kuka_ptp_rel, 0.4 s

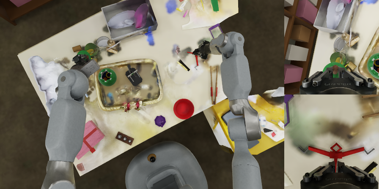R joints -17 58 22 26 139 7 75, 603 -494 12, 22 26 -94, -77 64 0, 6. L joints -29 -85 96 -40 -59 28 35, 786 -1 238, 49 -20 -85, -87 -19 -46, 13. Camera 469 -108 1263, 5 -3 -100, -47 -88 0

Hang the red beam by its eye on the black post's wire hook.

R: PTP_REL {A1 -13.96, A2 -2.17, A3 0.04, A4 28.27, A5 -0.59, A6 5.07, A7 3.26}
R: GRIP(0.0)
L: GRIP(0.0)
